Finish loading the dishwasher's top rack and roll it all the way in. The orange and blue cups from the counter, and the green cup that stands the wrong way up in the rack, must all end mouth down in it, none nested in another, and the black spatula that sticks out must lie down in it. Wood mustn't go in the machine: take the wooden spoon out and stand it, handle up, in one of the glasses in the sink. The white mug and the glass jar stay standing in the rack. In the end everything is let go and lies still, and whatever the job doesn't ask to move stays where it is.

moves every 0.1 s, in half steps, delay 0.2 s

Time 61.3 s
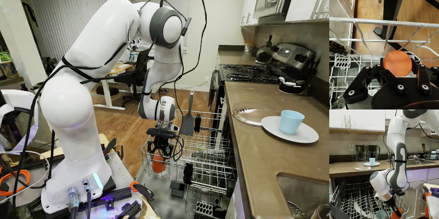C527 R490661407485587453403497525064e488496391

R512528511503500493490
R512524511501502494490
R511520512
R512520514
R511518512
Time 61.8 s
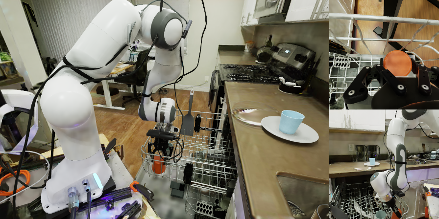C527 R490662407485587453403497525064e489497392

R510518510
R507514507
R508508509
R508504509
R508500509
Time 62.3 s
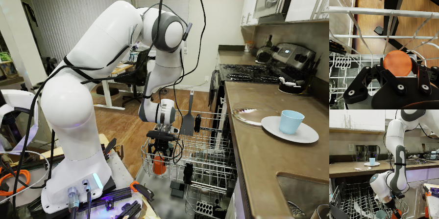C527 R490665407486587452403499526064e490499393

R508496509
R508496509
R508496509
R508496509503498498514
R508496509503498498513
R508496509503498498513
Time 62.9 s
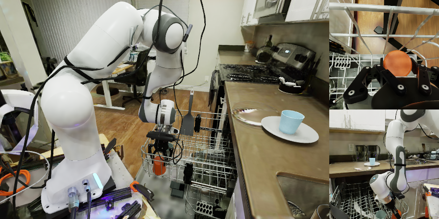C527 R490665407486587453403499526064e490499394

R503494501500500500507
R492488491
R488480489
R491460497
R492438503
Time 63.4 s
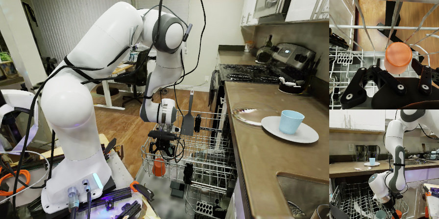C527 R493665410488588455403500525077e489498393

R491406508
R490380507495500503500
R488354501494500506500
R487336492494498506500
R489324483494498506500
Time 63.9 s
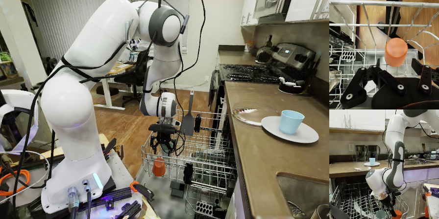C527 R495651417489589456404502526077e483489390

R487316477494498506500
R483362471496498508511
R497372463501498504511
R510378457505500504509
R539378447516502502500
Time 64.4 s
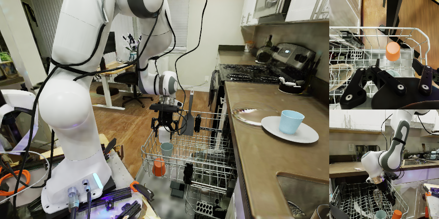C527 R498626420491590457403503526088e469473380

R565376439523502499500
R585380433532502493500
R592390433538502491500
R596398435541500489500
R597404437543500488500
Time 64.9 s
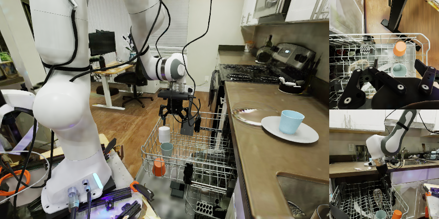C527 R514607415494596471404502529088e457464370

R598406441542500486500
R597408444542500486500
R599410447542500486500
R600412452542500486500
R593426459538500489500
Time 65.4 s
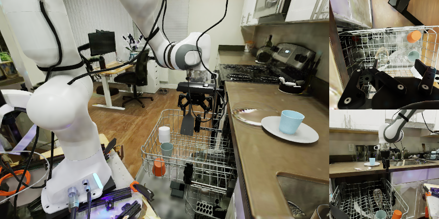C527 R537588405503600498406504533088e445460362

R582438468535498491500
R574450474530498491500
R552468484523496494500
R556480484523496494500
R565490485524496496500
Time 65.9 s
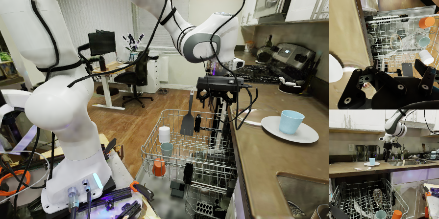C527 R554575398512598518407505536088e444459358

R580494479527498494500
R565502482521498495500
R573508482523496494500
R578514483524496493500
R591514482526498492500
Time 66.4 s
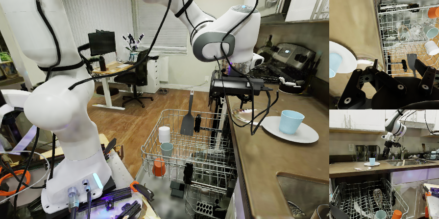C527 R567571394517593532407504537088e450460357

R577516482522498493500
R580516482522498493500
R584516484524496493500
R593512483528496491500
R578512486524496493500
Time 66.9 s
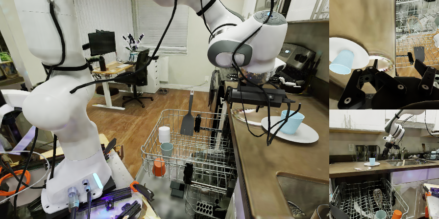C527 R581572390523588543408504540088e460464357

R578512486527494494500
R581510488530494494500
R590508487532494493500
R575506490527494494500
R580508489529494493500
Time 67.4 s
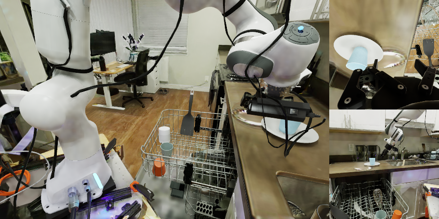C527 R595573385527581552409503542088e471468355

R584506492530494491500
R590504490532494490500
R579502492528494491500
R573502494527494489500
R567500498527494489500
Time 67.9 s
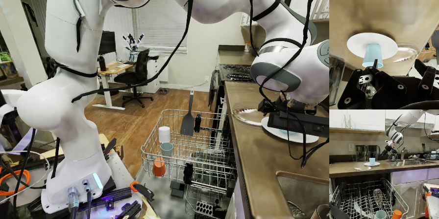C527 R610575380531572562410501543088e483476351

R559496501525494490500
R552496501523494492500
R544494504520494491500
R537494504519494492500
R524492508517494493500
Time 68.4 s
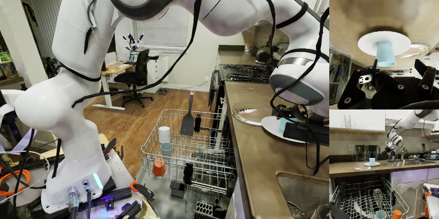C527 R619576378533566567410500544088e490483349

R520492508517494493500
R519490507516494492500
R519490507516494492500
R521492505516494492500
R518492505515494494500
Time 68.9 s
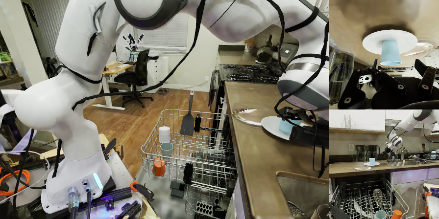C527 R623576377534563569410500544088e492486347

R513492505515494494500
R507490507513494494500
R504490509513494494500
R502488511511494495500
R501488512511494495500
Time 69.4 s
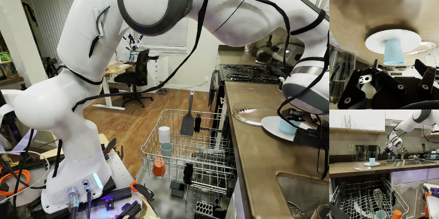C527 R625577377535562570410500544088e494488346

R502492506509496496500
R501496502507498496500
hold
hold
hold
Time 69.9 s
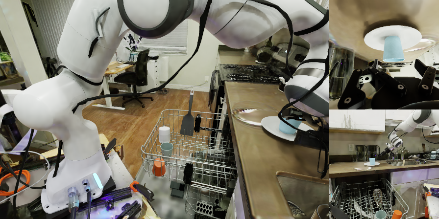C527 R625575377535557574409500542088e494489345

hold
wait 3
R501508509
R507514517
R514532539
R525548558
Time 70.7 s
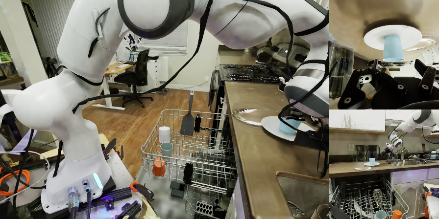C527 R625576379534557575409500541088e495490345

R525544548
R535552551
R539554554
R536544543496504498500
R536544543496504498500
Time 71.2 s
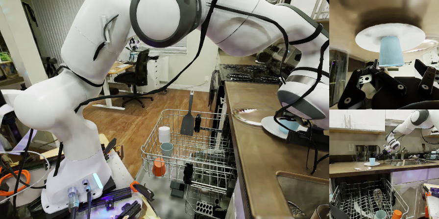C527 R627582389533556576408499540088e498494348

R538542542496504498500
R534534532497506499500
R530526523497506499500
R524518510496506501500
R521510503496506501500
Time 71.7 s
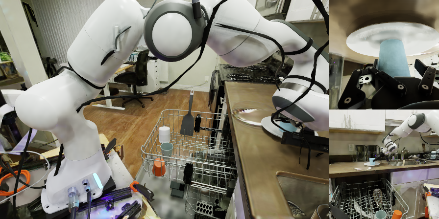C527 R630589397532556576408499539088e502499350

R516506499496506501500
R513506498496506501500
R512506499496506501460
R511508498497506502460
R509506499497506502460
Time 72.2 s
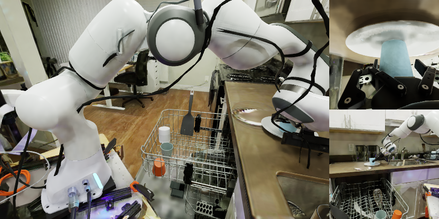C527 R632589397533556576408500540085e503501351

R506506501497504502460
R502498499493502504460
R499490498489502505460
R487478492478500510460
R474464486470500516490
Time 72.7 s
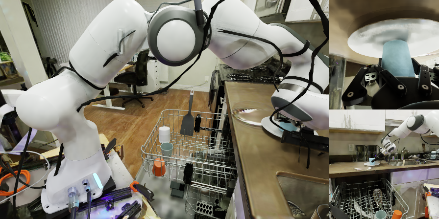C527 R633589397534558574409500542070e503500353

R455458477459500521490
R440452473454502524490
R427456467452502525490
R414462466451504528490
R405468460450504529490
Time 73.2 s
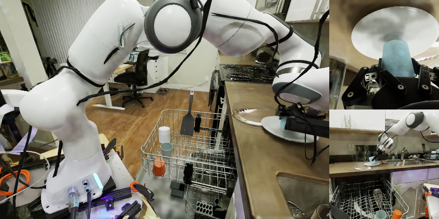C527 R631584396528577557410500543070e500496359

R400470459451502531490
R398472456452502533490
R398474453453502534490
R396490450451504535490
R396504447450504534490
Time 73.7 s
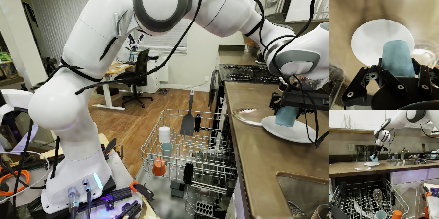C527 R618579391514596526411501545070e493488368

R398520446450506534490
R398530446450506534490
R397534444450506534490
R400538442449506532490
R402540441449506532490
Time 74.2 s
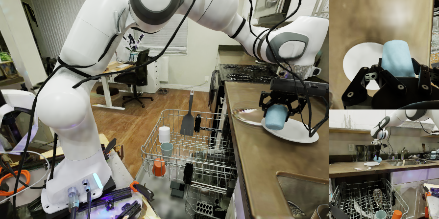C527 R605582386499600498411500546070e490487374

R404540440448506530490
R410538442451506531490
R416534443454506529490
R435528450464506522490
R451522456473506518490
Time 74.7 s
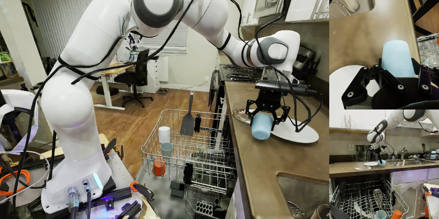C527 R590591381482593467412500548070e490490381

R465516463483504511490
R474512465490504510490
R479506469491504508490
R479508469493504507490
R479508469493504507490
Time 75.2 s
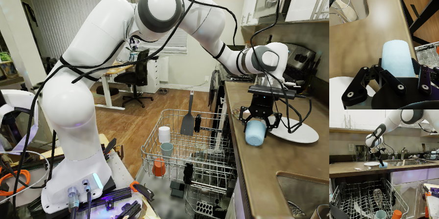C527 R588595379480590461412501548070e491492384

R477508470494504509490
R478508471494504509518
R478506471494504509518
R478506471494504509518
R478504471494504509512
R484492480498504504500
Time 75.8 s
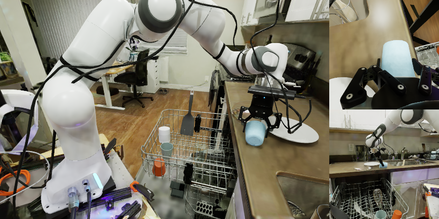C527 R587596378478589460413500549087e491493384

R490482490503502501500
R494468502513502494500
R493458507522500490500
R486456505534500482500
R477462501544500480500
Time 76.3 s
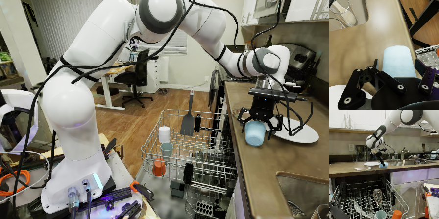C527 R587595376478589460413501550088e490491382

R464470497552498477500
R458476495555498475500
R459482504557496474500
R461486510557496471500
R467486515557496471500
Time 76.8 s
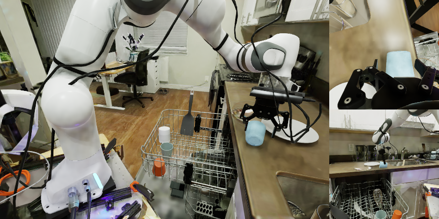C527 R587591373492599486414501551088e482479373

R472486516555496470500
R478484515554496469500
R482484512551496468500
R485482510550496466500
R486482507547496466500
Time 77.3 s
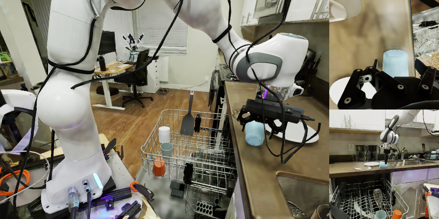C527 R585591375507598516414497551088e475472364

R489482505547498466500
R489482502544498465500
R494488502542500466500
R497494499541500465500
R501502502541500468500
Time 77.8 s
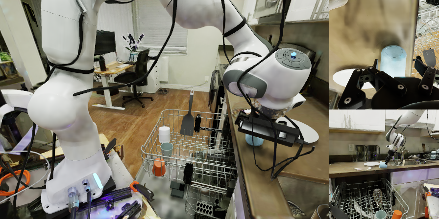C527 R585592376523586546414496550088e474470358

R502508503538498470500
R504508502530498477500
R507510503526498478500
R507508507524498479500
R510508508524498479500
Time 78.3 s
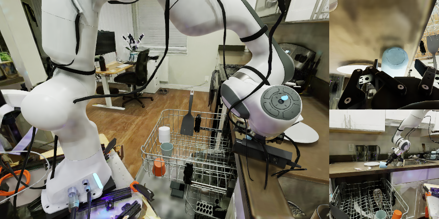C527 R586594376535569563414498551088e476471354

R509506506522498483500
R511504502518498483500
R514500503518500483500
R514496503513500487500
R513494501509500489500
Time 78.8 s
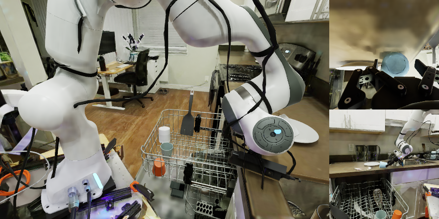C527 R586597377539558571413498550088e480474352

R513492501503500491500
R511488502503500491500
R509488503502500492500
R508488502502500492500
R506492498503500493500
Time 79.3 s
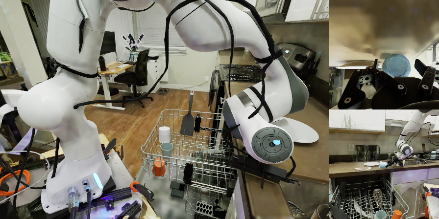C527 R587597377540555573413498549088e481475351

R503494498
R501496497
hold
hold
hold
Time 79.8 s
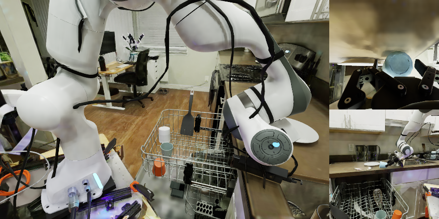C527 R588596377542553574413500549088e481475350

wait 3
R501500504
R504500509498502501500
R506500513
R509500513498504501500
R508502509
R508502504
R506504501
R504504499
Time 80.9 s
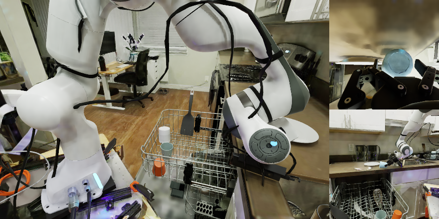C527 R588595379542552574413500550088e481475350

R504504499496502501460
R504504499496502501460
R506504498496502501460
R504504499496502501460
R503496498497502502460
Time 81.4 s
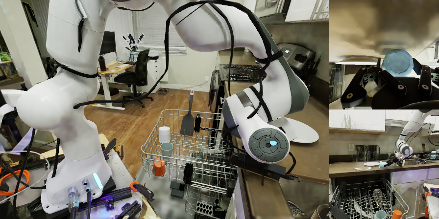C527 R588596379543552574413500550066e481475350

R501490497495502503460
R493468497487500506460
R486448497482498510490
R465428505471496515490
R446414510464494517490
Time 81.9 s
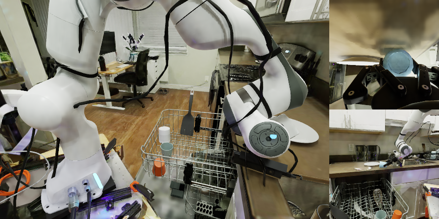C527 R590594379543557571414502551066e479473352

R419426519460494520490
R395442523459494521490
R397464516466496518490
R390482516468496517490
R386494514468496517490
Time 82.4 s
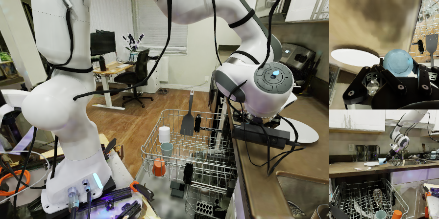C527 R582583384533576556411505546066e466466356

R386498514468496517490
R384500518466496518490
R383500519465496516490
R389500517467498515490
R390510516464498515490
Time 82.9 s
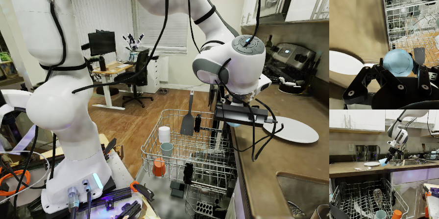C527 R565583389523589540409505541066e453461357

R392520515462498516490
R403526510466498514490
R407538510466498514490
R411548507464498515490
R420548503464500515490
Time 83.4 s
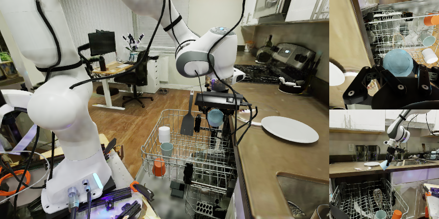C527 R549586395514597521407505536066e445459358

R420552503462500516490
R417558503462498519490
R425556500464498517490
R425560500462500519490
R425562500460500520490
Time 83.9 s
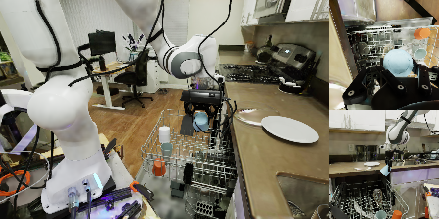C527 R536595400507600501405506532066e445460361

R431558501462500519490
R436560502459498518490
R439562503459498518490
R450558500461500517490
R462570497464500515490
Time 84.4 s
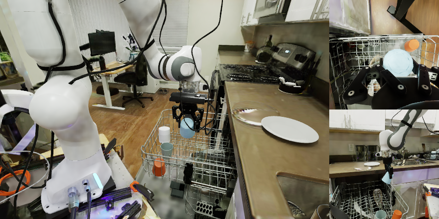C527 R522605404497598481404503528066e452462366

R473580492465500512490
R479580487466500511490
R490588485471502510490
R499592481474502508490
R509598477476502507490
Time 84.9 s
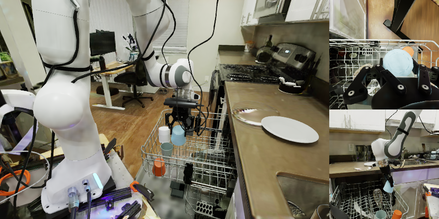C527 R514619408491593466403500525066e465468372

R511572473479502505490
R512574475481502503490
R513578477481502501490
R513582477481500501490
R511592478486500500490
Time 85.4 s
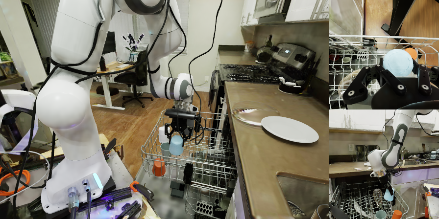C527 R513634407487590459403498525066e478478379

R513598479487500499490
R513590479491502497490
R513586479492502496490
R513576479493502497490
R513568479493500497490
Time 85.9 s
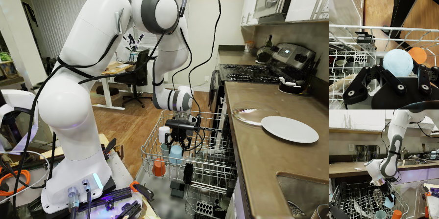C527 R513651407486589456403497525066e487490386

R514554481492500496490
R514546478494500494490
R513536479494500494490
R511530478494500494490
R510526476495500496490
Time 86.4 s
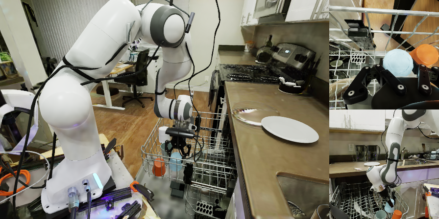C527 R513659406485588456403497525066e491497389

R510524476495500496490
R510520476495500496490
R510520476494500494490
R509520474494500494490
R508516476494500494490
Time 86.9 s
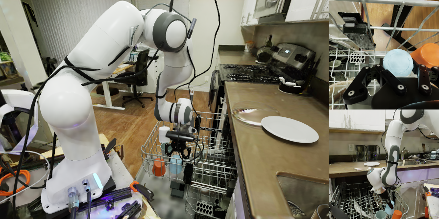C527 R514663406485588456403497525066e493500390

R509512477495500496490
R510506479495500496490
R510504479495500496490
R510502479495500496490
R507502478495500496490
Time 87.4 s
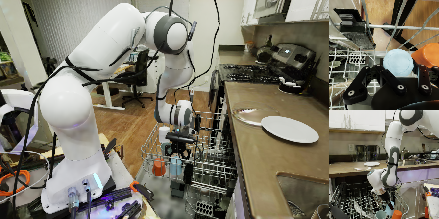C527 R514665405486588456403497525066e493501390

R507502481495500496490
R501502487
R500500493
R498498497
hold
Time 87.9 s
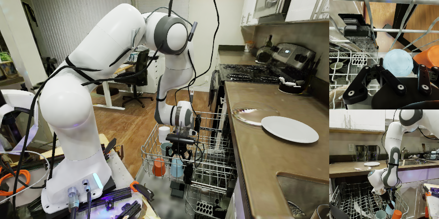C527 R515665403487588454403499525066e493501390

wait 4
R499496498
R499496498
R499496498
R501496497
R501496497
hold
hold
hold
R500498500500500500514
R500496500500500500512
